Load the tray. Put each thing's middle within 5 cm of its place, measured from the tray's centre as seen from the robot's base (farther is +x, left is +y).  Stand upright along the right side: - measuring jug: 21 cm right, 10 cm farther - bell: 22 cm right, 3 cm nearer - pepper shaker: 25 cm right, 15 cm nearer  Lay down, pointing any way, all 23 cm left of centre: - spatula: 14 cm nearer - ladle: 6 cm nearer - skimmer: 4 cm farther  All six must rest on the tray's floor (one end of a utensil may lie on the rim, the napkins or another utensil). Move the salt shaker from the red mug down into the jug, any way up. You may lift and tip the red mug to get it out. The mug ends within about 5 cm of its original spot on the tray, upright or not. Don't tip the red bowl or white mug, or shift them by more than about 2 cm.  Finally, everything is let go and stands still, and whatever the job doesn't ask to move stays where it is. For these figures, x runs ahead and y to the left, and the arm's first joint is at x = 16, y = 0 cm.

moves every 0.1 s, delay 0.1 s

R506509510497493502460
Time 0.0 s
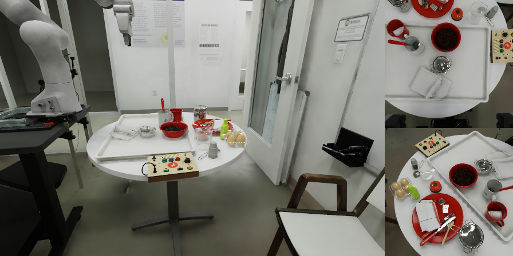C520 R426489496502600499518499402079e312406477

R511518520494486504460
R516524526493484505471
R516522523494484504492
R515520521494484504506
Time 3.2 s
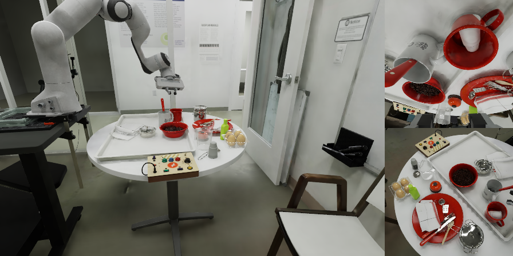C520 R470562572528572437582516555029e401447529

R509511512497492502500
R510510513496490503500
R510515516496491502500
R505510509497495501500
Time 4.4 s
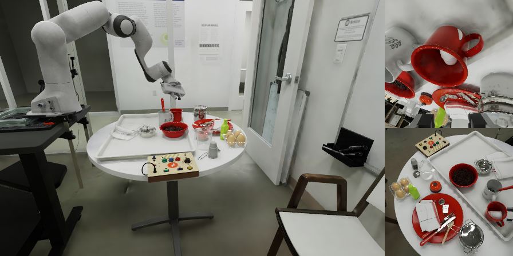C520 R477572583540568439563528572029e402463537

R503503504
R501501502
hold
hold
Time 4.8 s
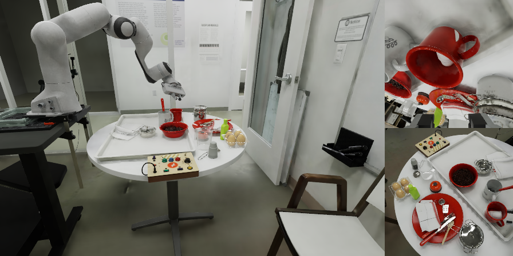C520 R477573584541568439561529573029e402466537

hold
R503512496
R506522492
R508528490
R507522493
R504514497
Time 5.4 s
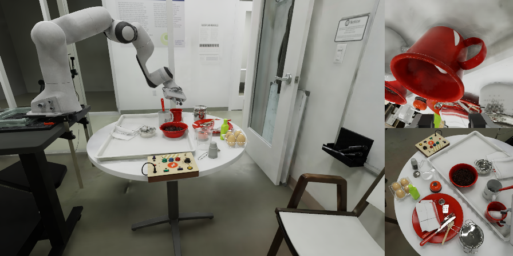C520 R479582581541568439561530573029e403471537

R502512499
R502512499
R502511499
R501508500
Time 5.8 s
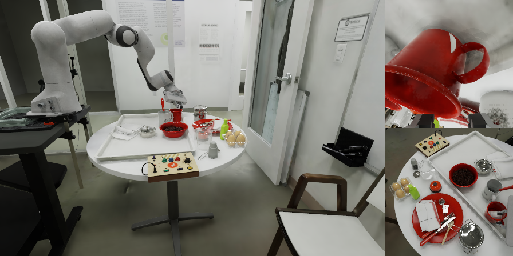C520 R480587580541568439561530573029e404475538

R501507501
R501505501
R501506500
R500506500
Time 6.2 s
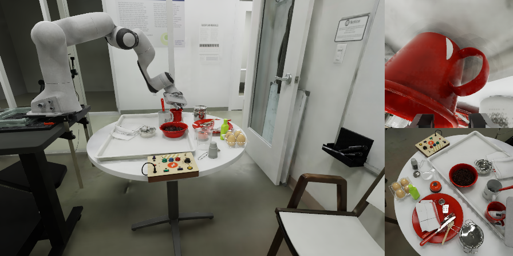C520 R480590580541568439561529573029e404478538

R500506500
R500503500500500499470
R501500501500500499470
R501500501500500500486
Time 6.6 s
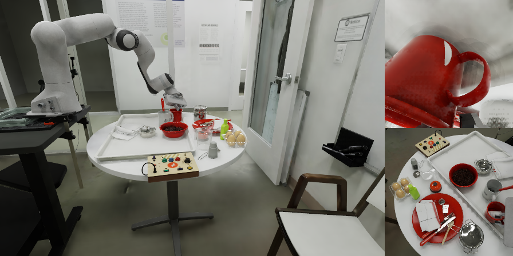C520 R480592580541568439561529573010e404479538

R500500500500500500493
R500500500500500500493
R500500500500500500493
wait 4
R494488504500499501493
R489476508500498502493
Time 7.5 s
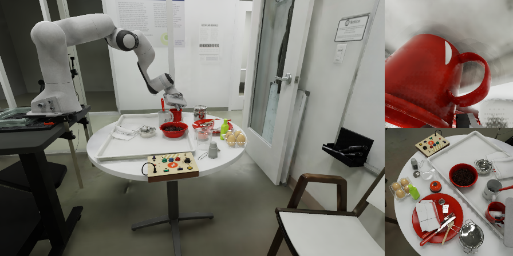C520 R480591580541568439561529574007e403478538

R482474516502493508493
R478483519503489514493
R476495517504488516493
R476496516503488515493
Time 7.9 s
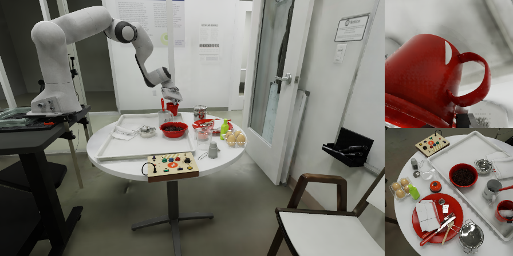C520 R473584587538575446547535581007e403469537

R473496516503488514493
R470497514503488514493
R469499508503487515493
R469500504504487515493
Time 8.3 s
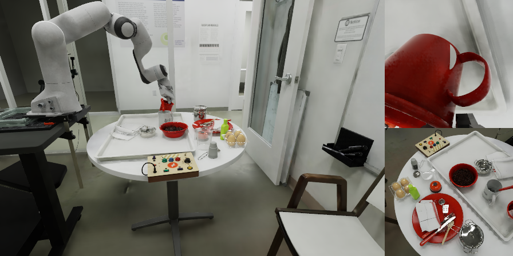C520 R461583594530584456523539589007e404463535

R468500499504488515493
R467501496503488515493
R469501492503488515493
R470501491504488515493
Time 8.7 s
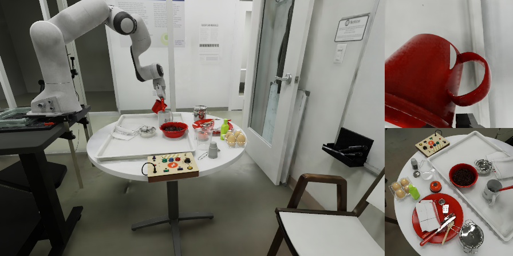C520 R447584594518592465497537593007e406457529

R470502487504488515493
R470502485504487515493
R471502484503487515493
R472501483503488515493
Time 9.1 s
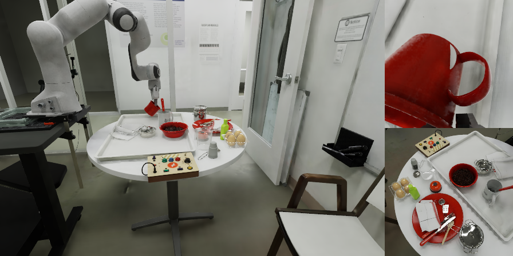C520 R435586589503596471471528592007e410454522

R473500483504488515493
R473500482504488515493
R474501481503488515493
R473501482503488515493
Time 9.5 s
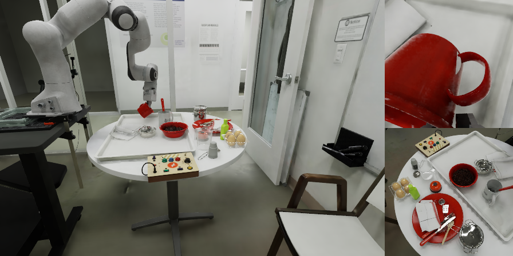C520 R423587581486596475450515585007e414453513

R472502483504488515493
R472501483504488515493
R473500484503488515493
R472500485503487515493
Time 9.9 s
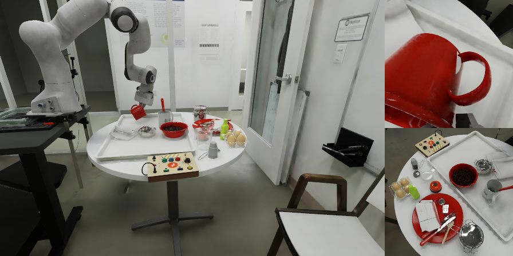C520 R411588573470592476433498574007e417454505

R471500490503488515493
R473500493503490513493
R482499497502493509493
R493500501500496512493
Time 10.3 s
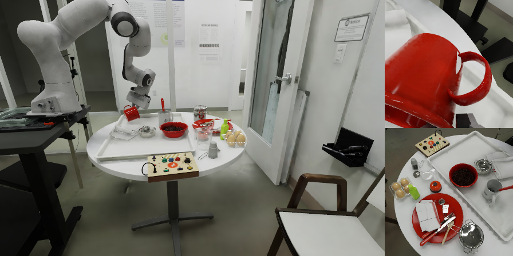C520 R400589569457586473424481562007e420459501

R498501503498497517493
R506502505496499520493
R508502506494499518493
R509497508492499516493
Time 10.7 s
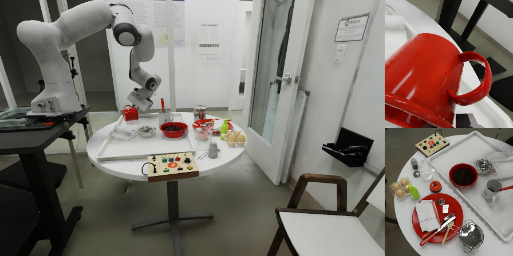C520 R399590569438572469428465561007e422468500

R508496509492499514493
R504497506495500509493
R504498503496500507493
R504497502495500509493
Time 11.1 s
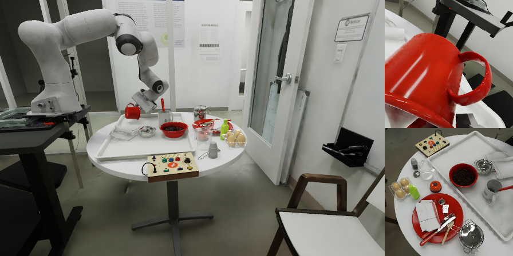C520 R402589572427557462435459564007e422477506

R506496505494500510493
R506498506495500508493
R504497504495499507493
R505496503495499507493
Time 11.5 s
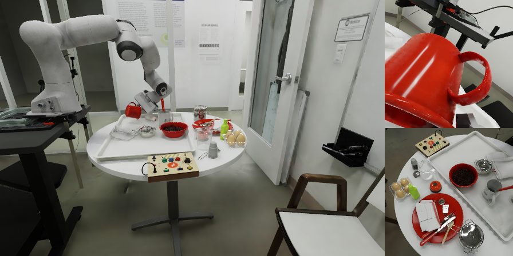C520 R403588573421545458440457567007e421483510

R504498502497500504493
R501499502
hold
hold
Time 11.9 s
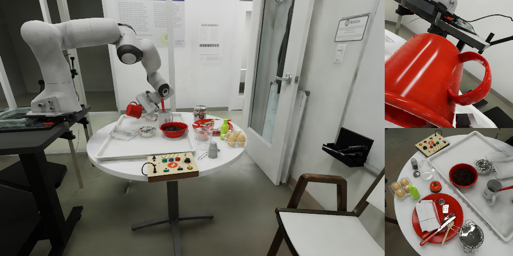C520 R404588573419540457442456569007e420486513

hold
hold
R497485498504500495493
R494473496508500489493
R494464494507501484493
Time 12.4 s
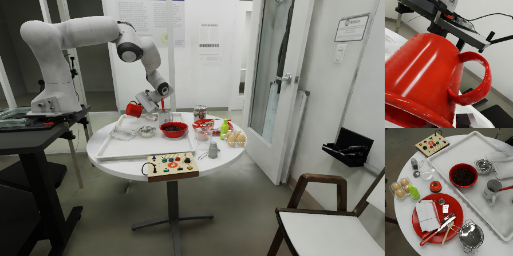C520 R404585573421545458440456567007e420482510

R497468494505504484493
R507479500503506483493
R514483503501507482493
R520486507500506482493
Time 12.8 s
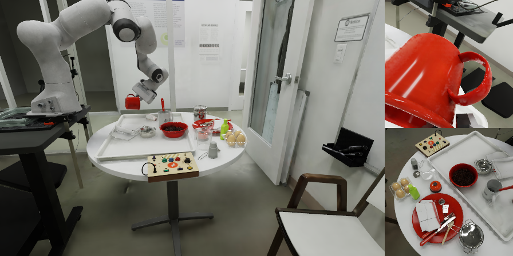C520 R405572573433566467435469569007e421461501

R521489509500506483493
R523494512500507482493
R524496512500507482493
R524498513500506482493
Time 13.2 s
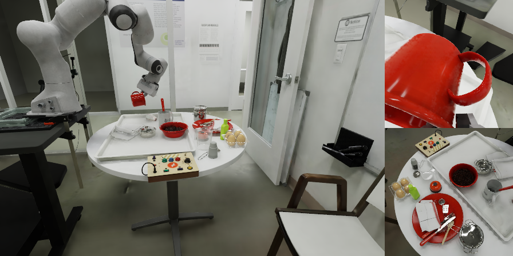C520 R415568577449582473437486576007e417450501

R524499514500507482493
R525501514501507482493
R524502513501506482493
R524503513500507482493
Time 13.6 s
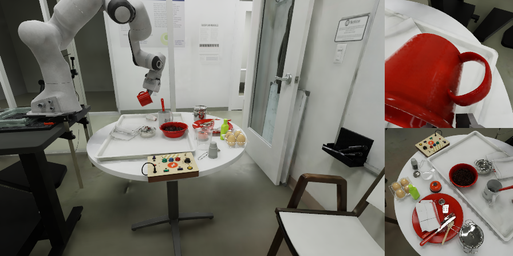C520 R426567583470593478444502583007e413445505

R525504513500507482493
R526505513500506482493
R527506512500507482493
R527507511500507481493
